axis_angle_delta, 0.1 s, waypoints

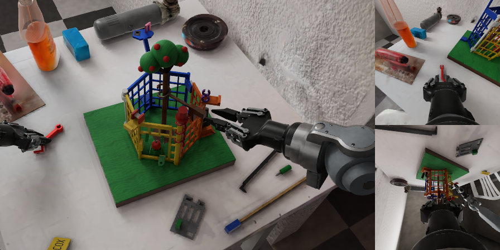R 464 -90 214, 79 47 -39, -51 86 1, 23. L 667 253 19, 31 -53 -79, -81 -58 7, 25. Camera 66 184 845, 51 -28 -81, -38 -92 8

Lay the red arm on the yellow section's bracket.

right position: 0.0 0.0 0.0; rotation: 0.91 -0.40 -0.08 0.2; gripper: 2.3
left position: -0.1 -0.2 -0.4; rotation: 0.83 -0.54 -0.14 0.5; gripper: 0.0
